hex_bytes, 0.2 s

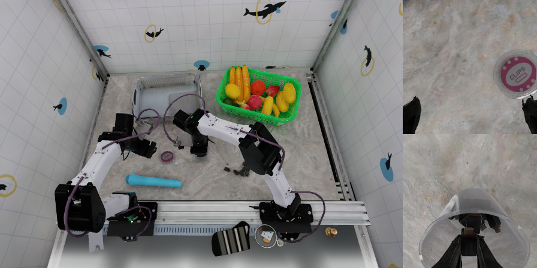R -53 908 424, -1 100 1, 8 -1 100, 13. L -286 873 436, 17 91 36, 91 0 -42, 92. Camera 971, -5 87 49, 100 5 0

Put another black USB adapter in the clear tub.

800801805800800800FFF800800800800800800002
